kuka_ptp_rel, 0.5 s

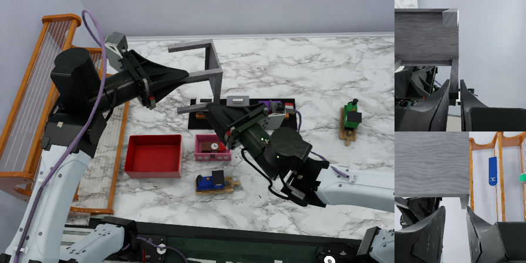R joints 61 80 41 46 22 93, 250 71 290, 78 62 9, -1 15 -99, 29. L joints -7 58 67 -18 46 -80, 264 124 393, 60 -79 -12, 3 -12 99, 12. Camera -128 5 865, 49 14 -86, 8 -99 -12

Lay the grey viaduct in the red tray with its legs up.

R: PTP_REL {A1 -0.20, A2 -0.32, A3 0.09, A4 0.13, A5 0.07, A6 0.74}
R: GRIP(29.8)
L: PTP_REL {A1 -8.07, A2 6.94, A3 3.86, A4 -22.42, A5 -22.82, A6 21.61}
L: GRIP(0.0)
